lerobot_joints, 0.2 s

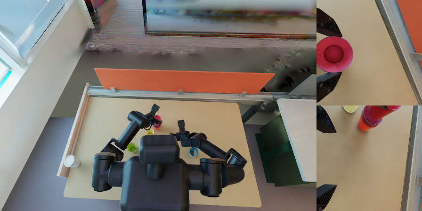R joints -21 -46 56 -107 -79 32 -48, 398 -148 166, 49 10 -87, 18 -98 0, 103. L joints -26 13 -34 -91 32 70 12, 501 34 190, 44 -25 -86, -50 -87 0, 76. Camera -85 -21 1481, 49 3 -87, 5 -100 -1
{"right_j1.pos": -21.1, "right_j2.pos": -45.9, "right_j3.pos": 55.8, "right_j4.pos": -107.4, "right_j5.pos": -79.5, "right_j6.pos": 32.2, "right_j7.pos": -47.5, "right_grip.pos": 100, "left_j1.pos": -26.4, "left_j2.pos": 12.5, "left_j3.pos": -33.7, "left_j4.pos": -91.2, "left_j5.pos": 31.9, "left_j6.pos": 70.4, "left_j7.pos": 11.8, "left_grip.pos": 74}

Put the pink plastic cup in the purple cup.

{"right_j1.pos": -21.1, "right_j2.pos": -45.9, "right_j3.pos": 55.8, "right_j4.pos": -107.4, "right_j5.pos": -79.5, "right_j6.pos": 32.2, "right_j7.pos": -47.5, "right_grip.pos": 100, "left_j1.pos": -26.9, "left_j2.pos": 13.0, "left_j3.pos": -36.6, "left_j4.pos": -86.4, "left_j5.pos": 32.6, "left_j6.pos": 65.7, "left_j7.pos": 11.6, "left_grip.pos": 62}
